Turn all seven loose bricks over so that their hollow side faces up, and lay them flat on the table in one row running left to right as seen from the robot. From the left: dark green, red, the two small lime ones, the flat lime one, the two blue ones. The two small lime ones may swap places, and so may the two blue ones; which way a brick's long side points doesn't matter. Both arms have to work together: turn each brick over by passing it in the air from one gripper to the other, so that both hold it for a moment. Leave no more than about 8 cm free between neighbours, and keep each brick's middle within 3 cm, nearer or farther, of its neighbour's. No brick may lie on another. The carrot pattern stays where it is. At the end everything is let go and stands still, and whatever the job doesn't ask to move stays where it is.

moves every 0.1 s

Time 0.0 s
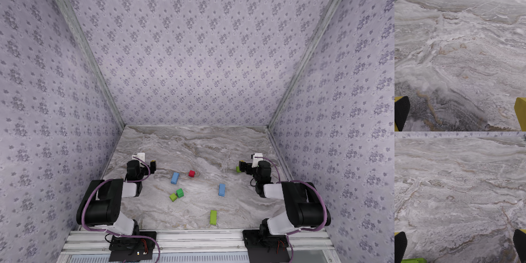C547 R585702372502544590600499498093 L425704372493547588600502507093

L500494500500500500470
L500489500500500500470
L506481496498500500485
L512471493497501500500
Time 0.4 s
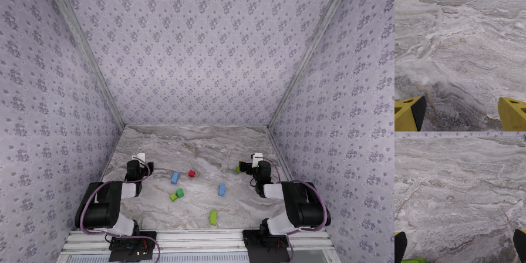C547 R585702372502544590600499498093 L426704370494550587600502506064

L523468488493502500500
L529473482489501500500
L520488482487499501500
L519500475485497501500
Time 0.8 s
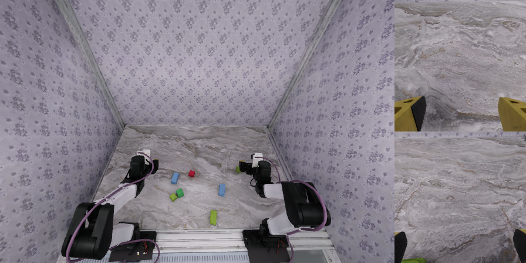C547 R585702372502544590600499498093 L436694367499554584600502500064

L519505471485496501500
L528500469486497501500
L517493479492496501500
L515493481492495501500
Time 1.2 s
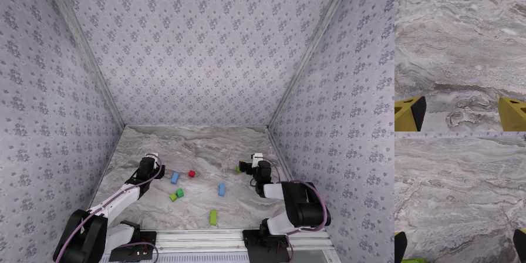C547 R585702372502544590600499498093 L446697358500565576600503498064

L516496478491494501500
L526496473490496501500
L517493481494496501500
L514493480494495501500
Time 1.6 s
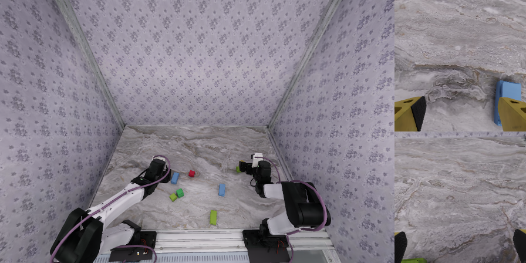C547 R585702372502544590600499498093 L455698351501573568600503495064

L516493478493494502500
L525493474492496502500
L516493482494495501500
L512499481492494502500
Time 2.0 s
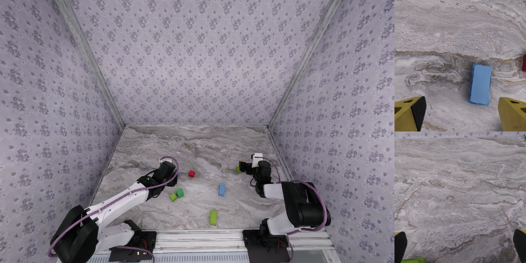C547 R585702372502544590600499498093 L464696346503577564600502493064

L514503477490494504500
L524502473489496504500
L516499480492496503500
L512499480492495503500
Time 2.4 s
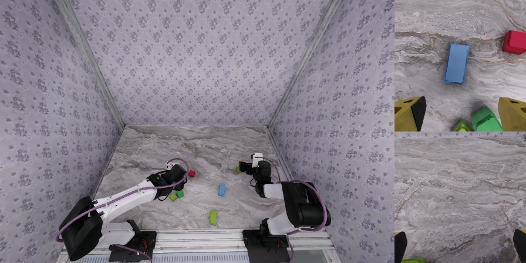C547 R585702372502544590600499498093 L473698338503583555600501493064

L514500477492495504500
L523500473490496504500
L515500479493497504500
L513500480492496504500
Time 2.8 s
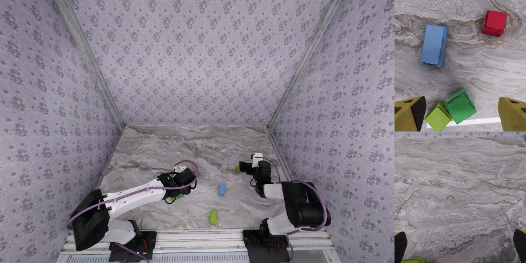C547 R585702372502544590600499498093 L482698332502587549600501493064

L515501476491496504500
L525501471489498504500
L516501477491498503500
L514501476490497504500
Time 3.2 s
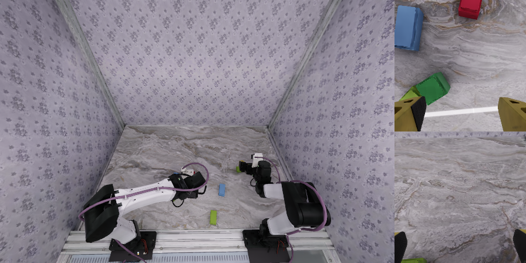C547 R585702372502544590600499498093 L491698326503591542600501492064

L516502474489497504500
L525502469487499504500
L516502475490499504500
L513503475489498505500
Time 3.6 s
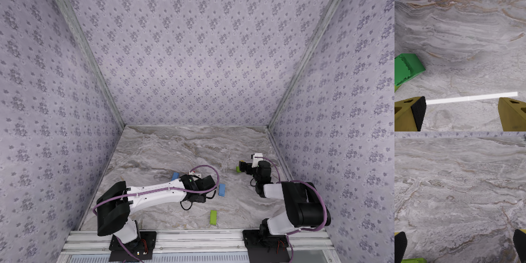C547 R585702372502544590600499498093 L501699319504594533600499491064

L514504473489498506500
L523506468487500506500
L514505474490500505500
L512505474489499505500
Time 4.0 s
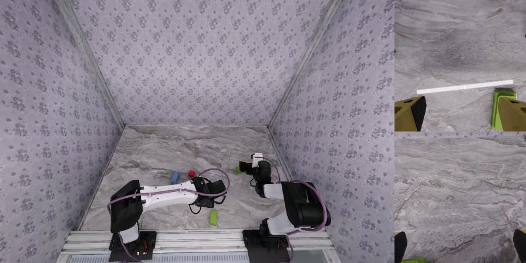C547 R585702372502544590600499498093 L510701313504597524599498490064

L513505473489499506500
L521506470488500506500
L514506474490500506500
L507506476489499507500
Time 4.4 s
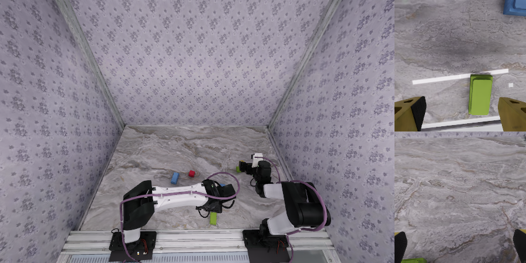C547 R585702372502544590600499498093 L519702306505599516599497489064

L503504479489499507500
L504504480490500507500
L502505480490500507500
L498504482492500507500
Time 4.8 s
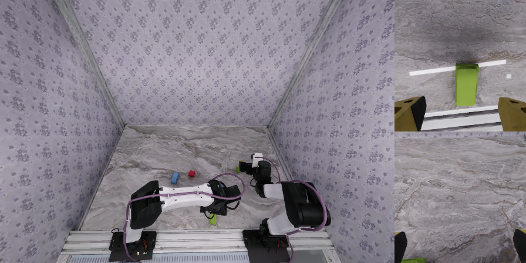C547 R585702372502544590600499498093 L524703302505600508599496489064

L496503485493500507500
L495503486494500507500
L496503487494500507500
L496504487494500507500
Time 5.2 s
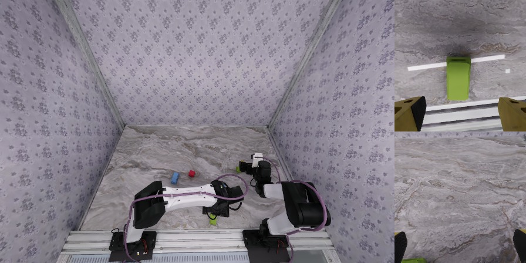C547 R585702372502544590600499498093 L526704301505600504599496489064

L496504487494500507500
L493503489495500507500
L490503491496500507500
L489503492497500507500
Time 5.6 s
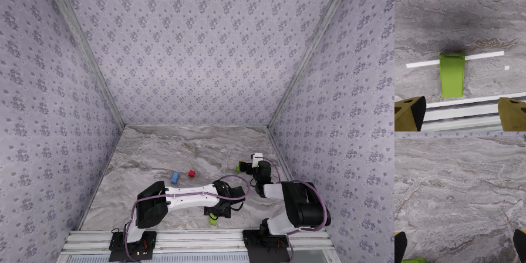C547 R585702372502544590600499498093 L528704299505600501599495489064

L488503493497500507500
L488503493498500507500
L488502493498500507500
L488503494498500507500
L488503494498500507500
L488503494498500507500
L488503494498500507500
L488503494498500507500
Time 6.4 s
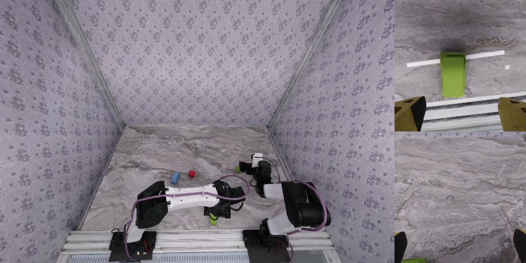C547 R585702372502544590600499498093 L528704299505600501599496489064

L489502494498500507500
L492501495498500505500
L495499497499500503500
L497499499
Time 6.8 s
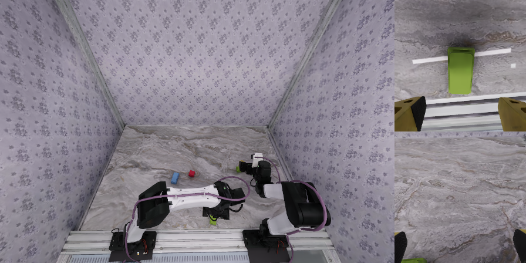C547 R585702372502544590600499498093 L526705297500600499599500488064

L498499499
hold
hold
hold
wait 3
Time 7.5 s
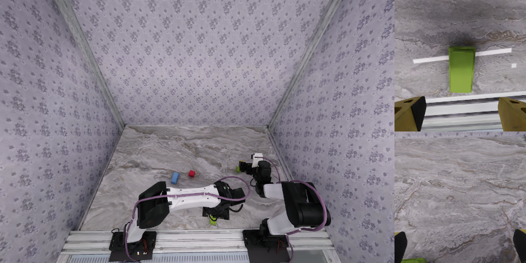C547 R585702372502544590600499498093 L525705297499600499599501488064

hold
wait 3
L501507501
L501514502500502500500
L501521503
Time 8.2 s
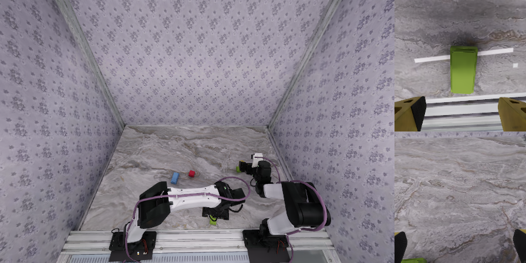C547 R585702372502544590600499498093 L525706297498600499599502489064

L502525504500503499500
L501524504500503499500
L502521504500503498500
L503518504501503498500
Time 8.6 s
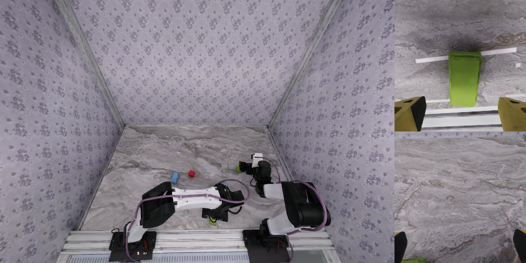C547 R585702372502544590600499498093 L525712297497600498599503487064

L503517504501502498500
L502516504
L501516504
L500515503
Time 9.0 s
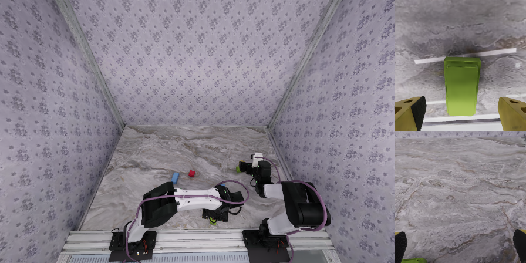C547 R585702372502544590600499498093 L525715297497600498599503487064

L500513504
L500511503
L500510504
L500510503
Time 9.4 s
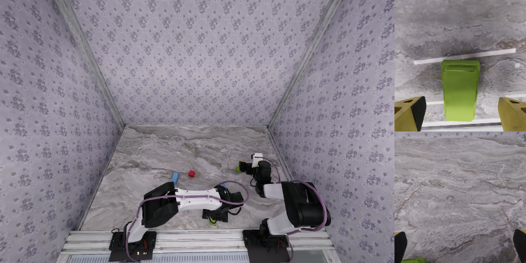C547 R585702372502544590600499498093 L526716297498600499599502487064

L499509503
L499509503
L498508503
L498508503
L498508503
L498507503
L499507503
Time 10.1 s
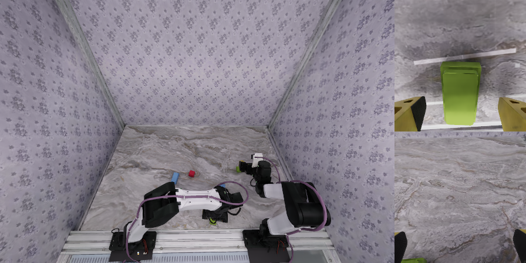C547 R585702372502544590600499498093 L525717297497600499599502487064

L499505503
L500504503
L500504503
L500504503
L499504503
L499504503
L499504503
L499504503
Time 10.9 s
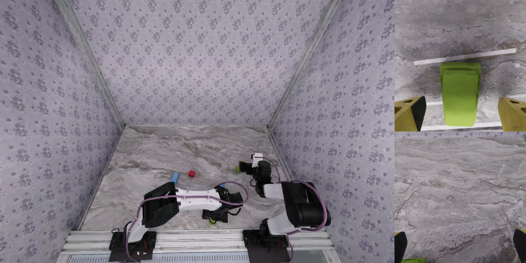C547 R585702372502544590600499498093 L526717297498600499599502486064

L499504503
L499503502
L500502502
hold
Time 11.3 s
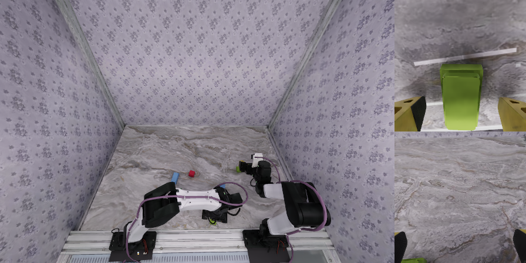C547 R585702372502544590600499498093 L525718297498600499599502485064

hold
hold
hold
L500500501500500500460
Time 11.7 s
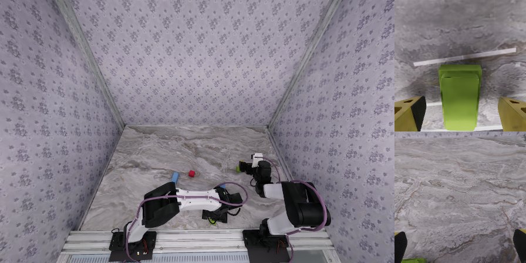C547 R585702372502544590600499498093 L526718297498600499599502485055

L500500501500500500460
L500500501500500500476
L500500501500500500492
L500500501500500500492
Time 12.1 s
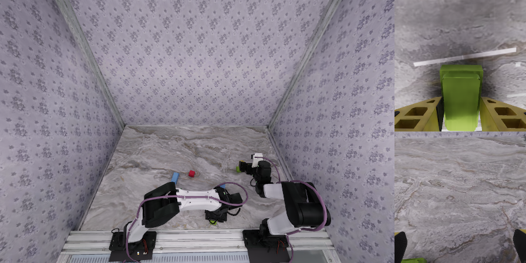C547 R585702372502544590600499498093 L526718297498600499599502485031

L500500501500500500492
R500494500 L500494501
R500489500 L500488501
R496480498501496501500 L499479503500499496490
R493469499504492502500 L498470504500499491490
R484464497506485504500 L497462508499498484490
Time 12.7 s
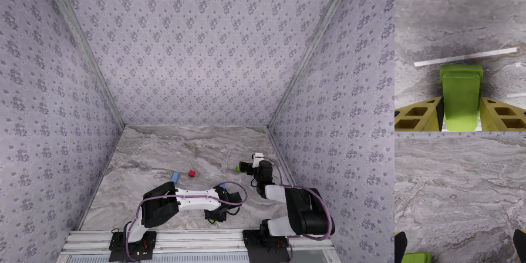C547 R585700371500545589600500500093 L525718298498600499599502485030

R479465495506479504500 L497454510499497476490
R470470491506474505500 L502451514499497469490
R463473488506471505500 L505454516499498466490
R455477483507469505500 L507460518499499466490
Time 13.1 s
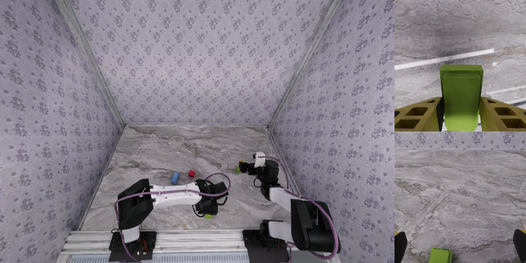C547 R578692368478539589598506521093 L518708302520598497597480490030

R451481479507469505500 L507463519499499466490
R461487482505476503500 L512468514500501472490
R461490479505477503500 L512465515501501471490
R458489477506476504500 L512462516502502469490
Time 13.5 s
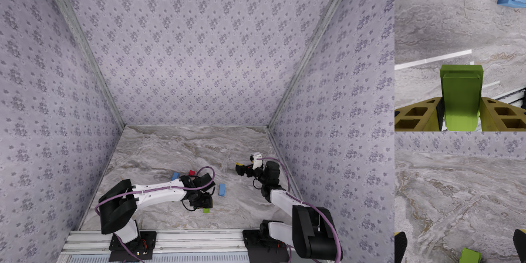C547 R570689364461535585592509539093 L516704307538593496592462494030

R464491479505479503500 L509466514502501473490
R461487478507478504500 L509462516502501471490
R459483478509476504500 L510459517503502468490
R465484480509479503500 L509463514503502473490
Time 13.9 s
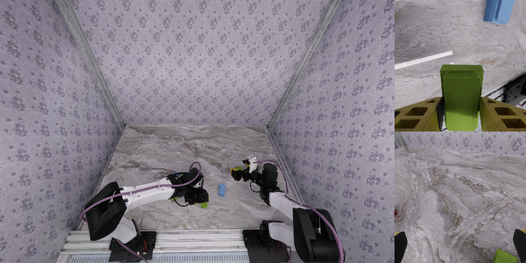C547 R558689357442531575581514557093 L513701313557582496582443499030

R463482479510478504500 L508459516504502471490
R460481477510477504500 L509456517504503468490
R466483480509480504500 L507460514504503472490
R465483479509479504500 L506457516505502471490
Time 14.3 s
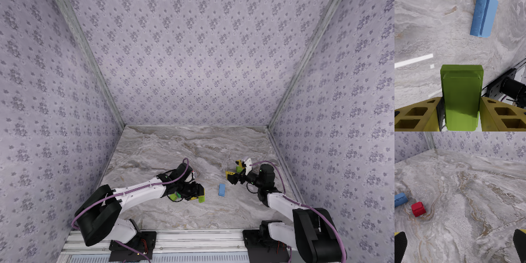C547 R550686353429526566570514570093 L511698317569572497572431504030

R463484477509477505500 L507453516506503468490
R468488479507480504500 L506457513506503472490
R466489477507479505500 L504454516506502471490
R464487475508478506500 L504450516506502468490
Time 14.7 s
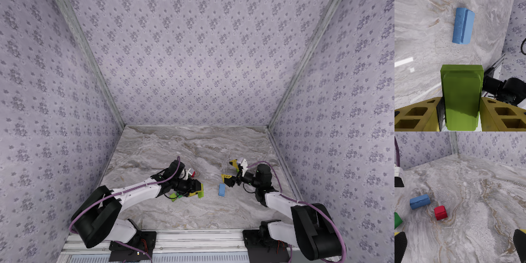C547 R540683348417519552554511583093 L509694322583556499556417505030

R469490478506481505500 L504454513506502472490
R468488477506480506500 L503454513506502471490
R466486476506478506500 L504451512507503468490
R471488479505481505500 L502458510507503473490
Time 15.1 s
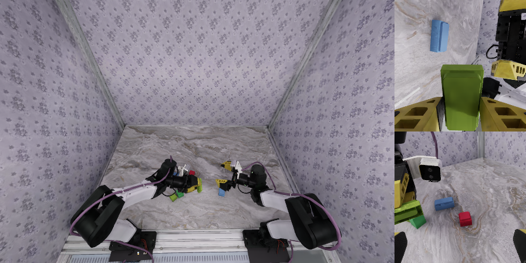C547 R530683341408514536537511592093 L508688327593537502536407507030

R472485481506480506500 L502461509506502473490
R471480484508478507500 L502460508507502470490
R469480484509474508500 L500462507507502471490
R472480483510472509500 L499461506508502473490
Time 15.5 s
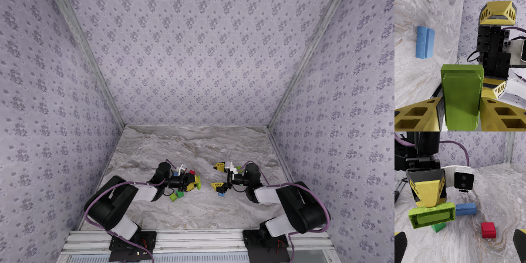C547 R522682337402509517518510598093 L507688331598518505518402513030

R474481485509476508500 L501456503511503478490
R474482485508478507500 L502457499512504484490
R474483487507485505500 L501464496511504489490
R477487491505490504500 L500473496509503492490
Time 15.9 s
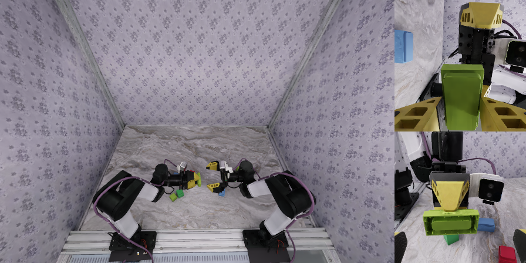C547 R515680335400503501501505600093 L507683332600507505507401509030

R484491494503495502500 L500477497508502493490
R486494499501497502500 L500479497507502494490
R487495502 L499482497506502495490
R486495503 L499484497506502496490
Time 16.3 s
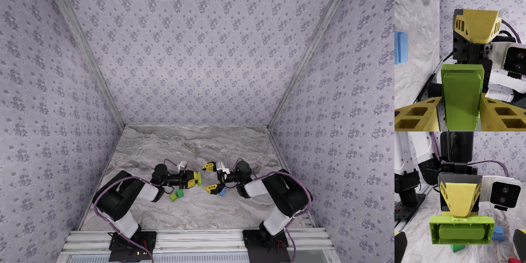C547 R510679332400502494494503600093 L507681332600505505505400508030

R489495504 L500484497506502496490
R490495504 L499484497506502496490
R490495504 L499484497506502496490
R490496504 L500484497506502496490
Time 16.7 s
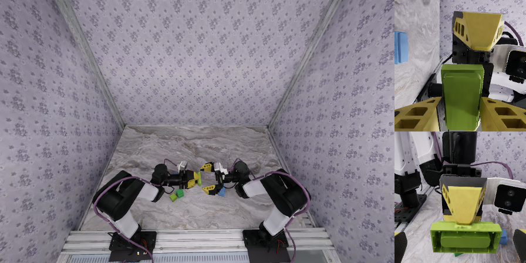C547 R508678331400501493493503600093 L507681332600505505505400508030

R491496504 L499484497506502496490
R491496505 L499484497506502496490
R493496505 L499484497506502496490
R494496505 L500484497506502496490
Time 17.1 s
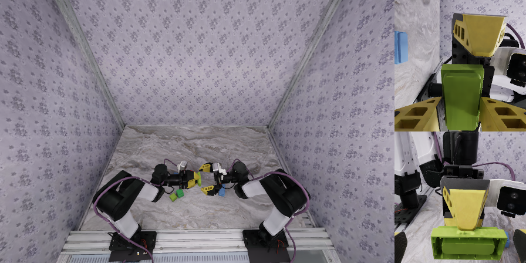C547 R506678330400501493493503600093 L507681332600505505505400508030

R496496506 L500484497506502496490
R496496506 L499485498506502496490
R496496505 L499485498505501496490
R496496505 L499486498505501496490
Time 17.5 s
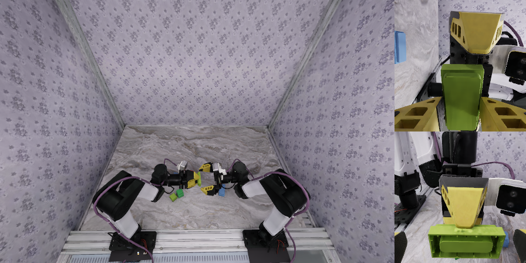C547 R506678331400501494494503600093 L507680331600504504504400507030

R496496505 L500487498505501497490
R496496505 L500487498505501497490
R496496505 L500488498504501497490
R497497505 L500488498504501497490
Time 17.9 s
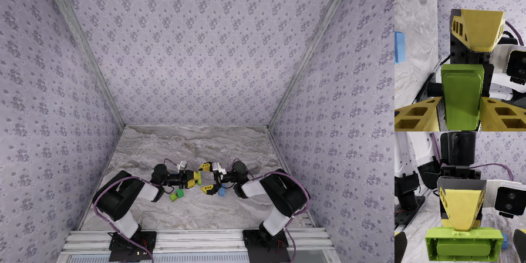C547 R506678331400501494494502600093 L507680331600504504504400506030

R498499503 L500488498504501497490
R499501502 L500488498504501497490
L500488498504501497490
L500489498504501497490
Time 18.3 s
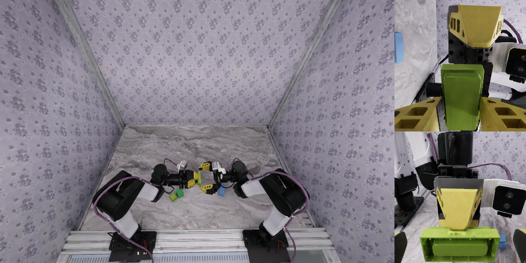C547 R505678332400501495495503600093 L507679331600503504503400505030

L500490498504501498490
L499492499503501498490
L500493499
L500494499
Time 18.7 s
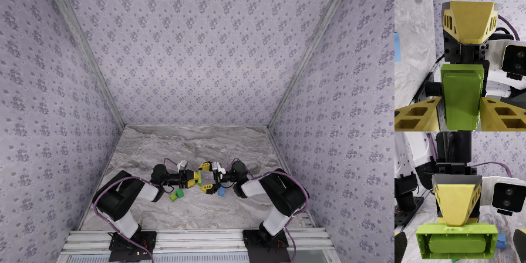C547 R505678332400501495495503600093 L507678331600502503502400504030

L499495500
L499495500
L500496500
L500496500
L500496500
L499496501
L499496501
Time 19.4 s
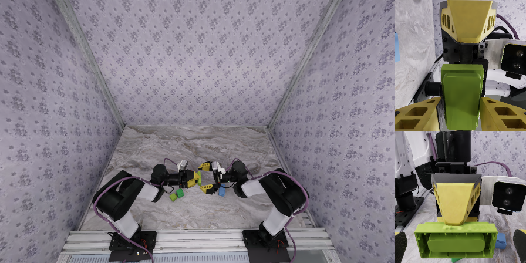C547 R505678332400501495495503600093 L507678331600502503502400504030

R500499500501500500460 L500496500
R500499500501500500460 L500496501
R500499500500500500479 L500496501
R500500501500501500491 L500496499
